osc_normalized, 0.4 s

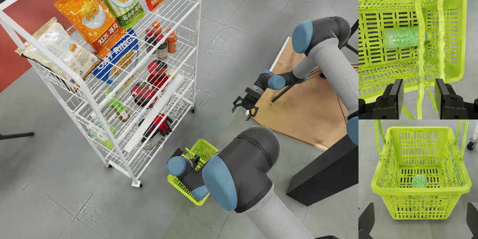R 540 -324 354, 12 86 -50, 99 -14 0, 85. L 603 114 425, -8 -41 -91, -16 -89 42, 30. Camera 437 509 1620, 27 -43 -86, -85 -53 0

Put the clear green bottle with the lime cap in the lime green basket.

[0.000, 0.000, 0.000, 0.000, 0.000, 0.000, -0.99, 0.002, -0.005, -0.001, 0.000, 0.000, 0.000, 0.30]
